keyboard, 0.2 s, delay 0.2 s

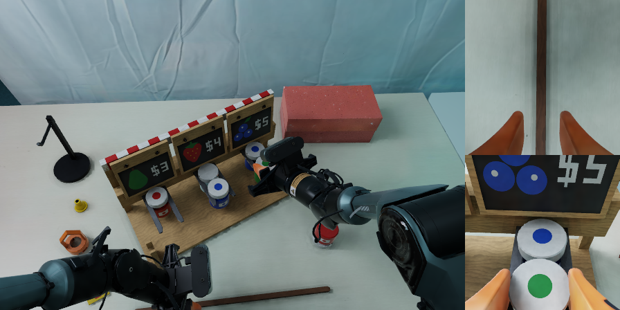R 77 647 455, -44 49 75, 86 0 50, 46. L -72 685 172, 43 90 5, 11 0 -99, 29. Camera 746, 0 80 60, 100 0 0

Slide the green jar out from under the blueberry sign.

R> d1 x46
